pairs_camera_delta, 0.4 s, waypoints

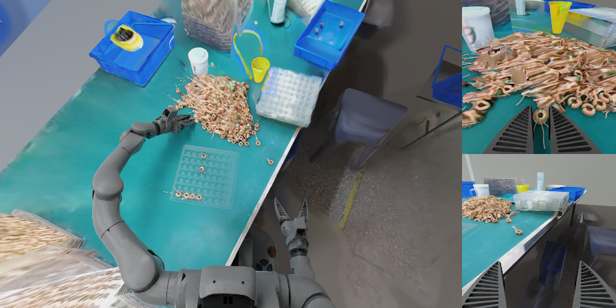R 266 210 1109, 4 -68 73, 100 3 -2, 119. L -219 -190 1325, 53 -29 79, 75 60 -28, 27. Camera 1143, 1 -42 -91

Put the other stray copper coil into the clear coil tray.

R: position x=+29 y=-22 z=-11 grip=-25 | L: position x=-1 y=+0 z=-1 grip=-23
